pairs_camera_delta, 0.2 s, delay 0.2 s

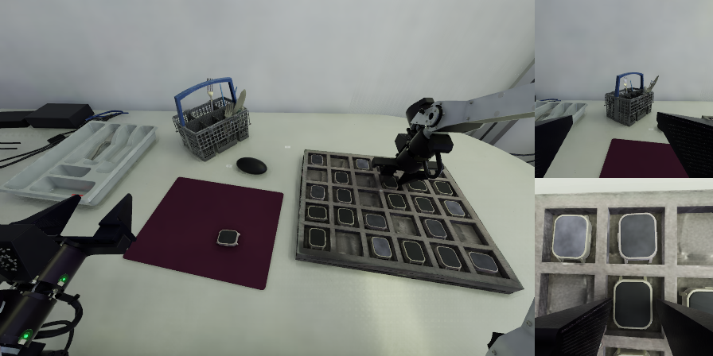R 362 8 599, 4 52 85, 99 9 -10, 46. L -285 39 349, 0 -70 71, 100 -2 -2, 88. Camera 481, -1 -69 -73

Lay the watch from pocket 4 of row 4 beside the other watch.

R: position x=+0 y=+1 z=+0 rotation rx=-0.3 ry=+0.1 rz=+0.1 grip=-18
